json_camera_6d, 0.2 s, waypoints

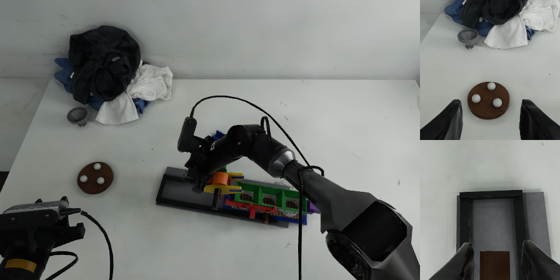R -54 79 732, -55 37 75, 19 -81 55, 30. L -294 122 547, -13 -51 85, 99 -8 10, 38. Camera 774, 0 -57 -82
{"right": {"position": [-0.054, 0.079, 0.732], "rotation": [-0.814, -0.445, -0.374, 0.192, -0.813, 0.549], "gripper": 0.030}, "left": {"position": [-0.294, 0.122, 0.547], "rotation": [-0.018, -0.853, -0.521, 0.991, -0.083, 0.102], "gripper": 0.038}}

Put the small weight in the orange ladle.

{"right": {"position": [-0.055, 0.079, 0.731], "rotation": [-0.814, -0.441, -0.379, 0.185, -0.814, 0.551], "gripper": 0.035}, "left": {"position": [-0.294, 0.122, 0.547], "rotation": [-0.019, -0.853, -0.521, 0.991, -0.084, 0.101], "gripper": 0.039}}
